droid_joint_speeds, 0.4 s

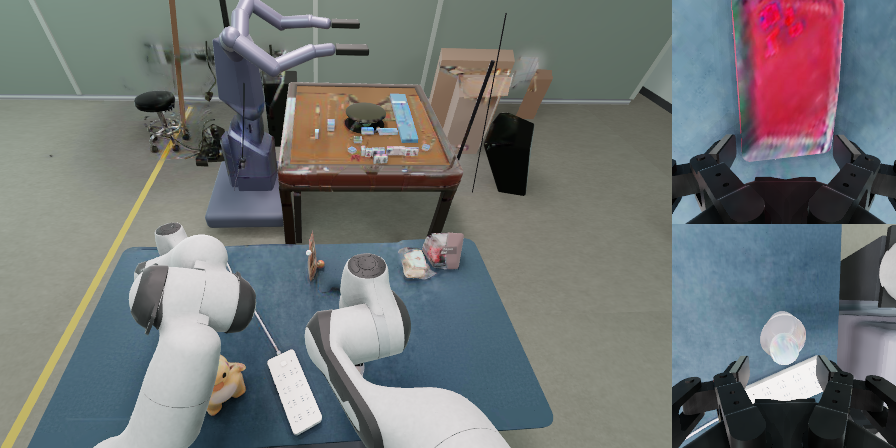R joints 7 -43 16 -160 12 117 58, 290 -127 266, 0 -1 -100, -100 0 0, 60. L joints -25 46 42 -108 -36 135 124, 588 416 22, -7 6 -100, -73 67 9, 85. Camera -89 -42 1081, 70 -4 -71, -3 -100 4

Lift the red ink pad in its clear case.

[0.00, 0.00, 0.00, 0.00, 0.00, 0.00, 0.00, 0.29, 0.08, -0.03, -0.07, -0.07, -0.13, 0.10, 0.16, 0.00]
